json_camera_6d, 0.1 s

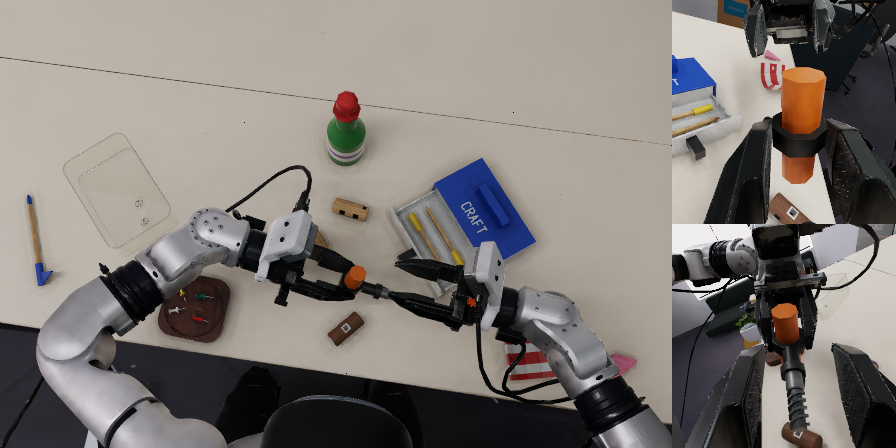R 77 67 807, -96 -25 12, 27 -77 58, 38. L 16 71 830, 93 33 14, -22 84 -50, 28. Camera 970, 0 -25 -97
{"right": {"position": [0.077, 0.067, 0.807], "rotation": [0.051, -0.587, -0.808, 0.274, -0.770, 0.577], "gripper": 0.038}, "left": {"position": [0.016, 0.071, 0.830], "rotation": [0.279, -0.438, -0.855, -0.219, 0.837, -0.501], "gripper": 0.028}}

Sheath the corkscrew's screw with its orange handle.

{"right": {"position": [0.078, 0.069, 0.803], "rotation": [0.005, -0.585, -0.811, 0.237, -0.787, 0.569], "gripper": 0.039}, "left": {"position": [0.024, 0.073, 0.828], "rotation": [0.298, -0.474, -0.829, -0.230, 0.807, -0.544], "gripper": 0.000}}
